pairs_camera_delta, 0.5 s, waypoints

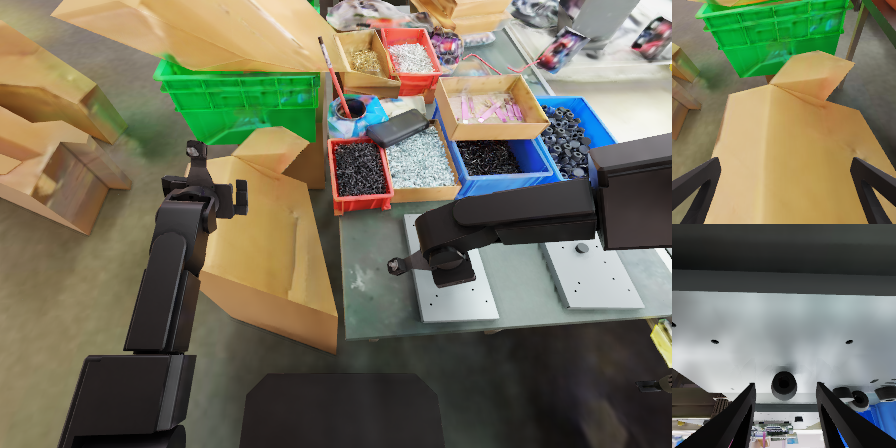R 234 90 591, 46 43 78, -8 -85 52, 47. L -246 -79 612, -9 -43 90, 99 4 12, 99. Base. Camera 593, 1 -52 -86

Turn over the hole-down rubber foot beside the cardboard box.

R: position x=+0 y=+10 z=+5 rotation rx=-0.7 ry=-0.2 rz=-0.6 grip=+1 | L: position x=+0 y=+0 z=+0 rotation rx=+0.0 ry=-0.1 rz=-0.1 | base forward=+0 left=+0 turn_left=+0.0
